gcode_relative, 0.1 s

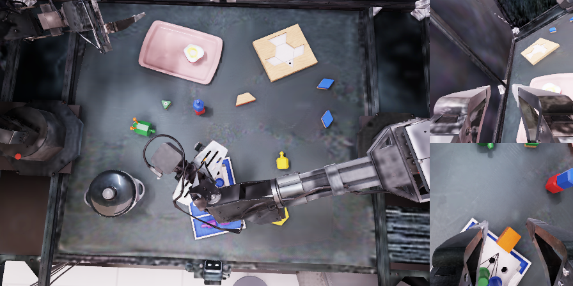R -41 64 75, 49 35 -80, 79 -56 24, 45. L 273 188 195, 37 -90 -22, -78 -17 -60, 29. Camera -104 4 708, 15 1 -99, 4 -100 0

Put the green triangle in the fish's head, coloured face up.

T1 G91 G1 X12.5 Y6.0 Z-0.7 A-1.7 B2.4 C3.0 S46.1
T2 G91 G1 X-0.4 Y-0.4 Z-0.4 A0.0 B0.1 C-0.1 S29.3
